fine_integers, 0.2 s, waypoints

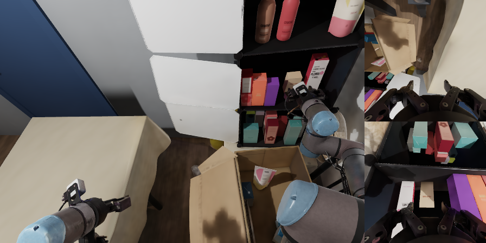R 865 -430 439, 92 -8 -38, 8 100 0, 82. L 377 316 590, 51 1 -86, -3 100 -1, 88. Camera 160 -42 1254, 59 15 -79, -1 -98 -20
86493,-42997,43867,815,19584,-563,8167,37729,31633,58959,-478,26068,-23,8759

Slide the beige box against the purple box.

87974,-43087,42375,814,19575,-560,8008,37730,31634,58963,-478,26068,-23,8760
